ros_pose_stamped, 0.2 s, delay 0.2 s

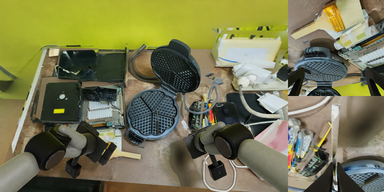R 473 -86 85, 23 13 -96, -46 89 1, 6. L 450 214 131, 32 -20 -93, 54 84 0, 89. Camera 320 15 773, 41 11 -90, 7 -99 -9
right_pose: {position: {x: 0.4730, y: -0.0861, z: 0.0852}, orientation: {x: -0.235, y: 0.963, z: 0.036, w: 0.129}}
right_gripper: {position: 0.0058}
left_pose: {position: {x: 0.4496, y: 0.2138, z: 0.1311}, orientation: {x: 0.275, y: 0.942, z: -0.054, w: 0.185}}
left_gripper: {position: 0.0887}

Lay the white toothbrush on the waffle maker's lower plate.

right_pose: {position: {x: 0.5032, y: -0.0380, z: 0.0877}, orientation: {x: -0.177, y: 0.968, z: 0.060, w: 0.167}}
right_gripper: {position: 0.0000}
left_pose: {position: {x: 0.4497, y: 0.2139, z: 0.1311}, orientation: {x: 0.275, y: 0.942, z: -0.053, w: 0.185}}
left_gripper: {position: 0.0898}
